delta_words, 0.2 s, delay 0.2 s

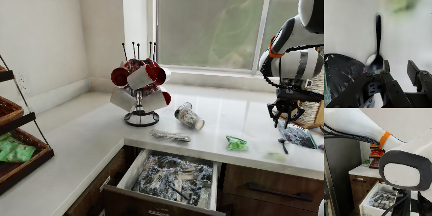R 509 375 762, 0 100 0, -95 0 32, 33. Camera 467, 0 37 93, 100 -1 0

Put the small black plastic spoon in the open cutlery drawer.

R right 20 down 43 near 23 ccw 1 close 1
